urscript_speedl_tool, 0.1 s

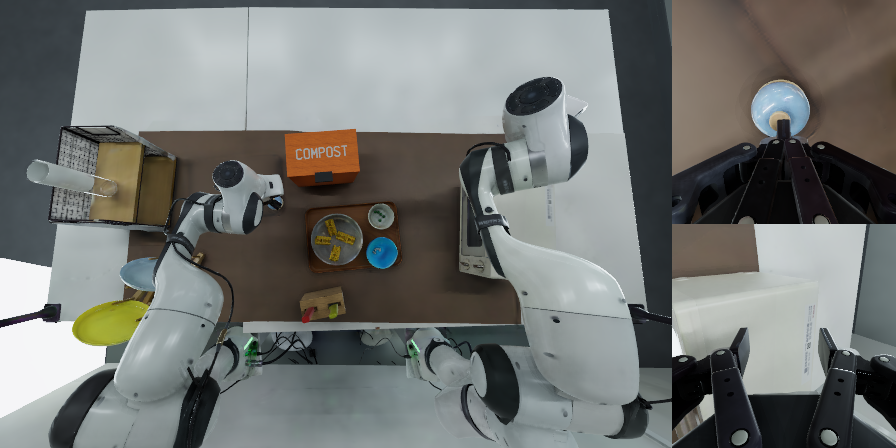R 555 579 228, 67 74 -5, 74 -67 -5, 56. L -253 812 163, -1 100 1, 84 1 -55, 0. Camera 874, 0 100 9, 100 0 0

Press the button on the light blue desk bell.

speedl(in_tool([0.000, 0.000, 0.000, 0.00, 0.00, 0.00]), a=5) # right
rq_move(92) # right
speedl(in_tool([0.000, 0.001, 0.026, 0.00, 0.00, 0.00]), a=5) # left
rq_move(255) # left
